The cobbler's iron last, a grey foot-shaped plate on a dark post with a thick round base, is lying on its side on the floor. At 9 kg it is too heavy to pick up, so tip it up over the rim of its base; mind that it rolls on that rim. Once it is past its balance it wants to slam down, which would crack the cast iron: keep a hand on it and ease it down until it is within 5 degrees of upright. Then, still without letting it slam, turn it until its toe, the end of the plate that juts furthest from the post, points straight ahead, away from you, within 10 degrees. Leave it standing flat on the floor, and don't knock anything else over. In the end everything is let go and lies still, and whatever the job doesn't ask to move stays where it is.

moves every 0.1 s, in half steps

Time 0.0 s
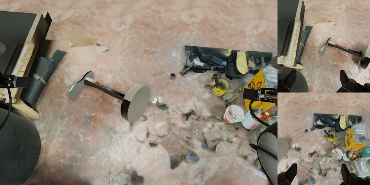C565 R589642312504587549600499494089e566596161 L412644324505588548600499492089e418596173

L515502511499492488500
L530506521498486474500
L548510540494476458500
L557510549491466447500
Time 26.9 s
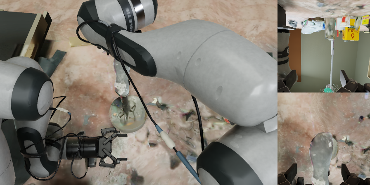C565 R486666361498600499600502504089e548580260 L494713288600500502498503600089e432594293

hold
hold
hold
hold
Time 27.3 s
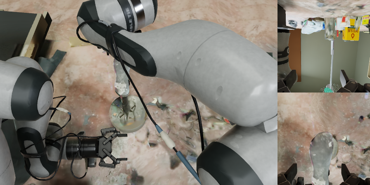C565 R486666361498600499600502504089e548580260 L494713288600500502498503600089e432594293

hold
hold
hold
hold
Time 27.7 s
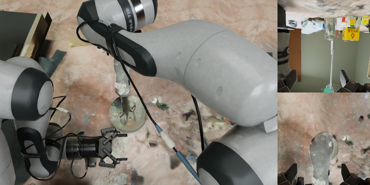C565 R486666361498600499600502504089e548580260 L494713288600500502498503600089e432594293

done
